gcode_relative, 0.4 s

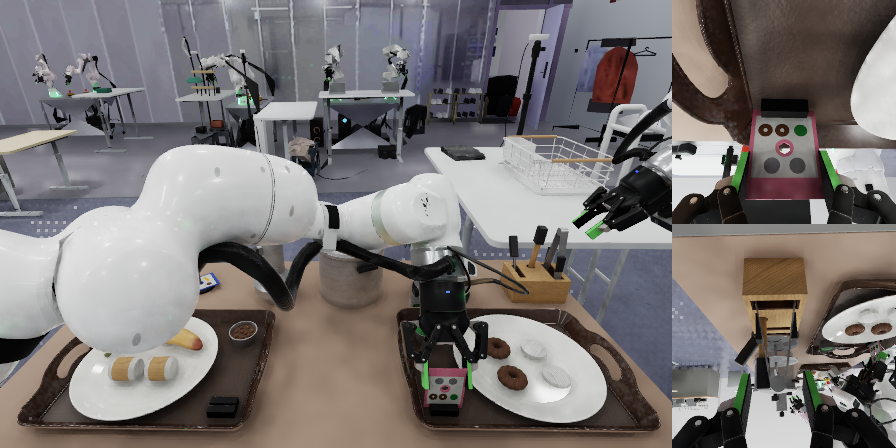R 654 -564 182, 0 68 -74, -100 2 1, 52. L 322 -184 65, -59 -1 -81, 2 -100 -1, 64. Camera -102 -24 555, 90 3 -43, 3 -100 -2

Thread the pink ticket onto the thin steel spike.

T2 G91 G1 X2.3 Y4.5 Z22.1 A-0.9 B-0.6 C-0.4 S23.9
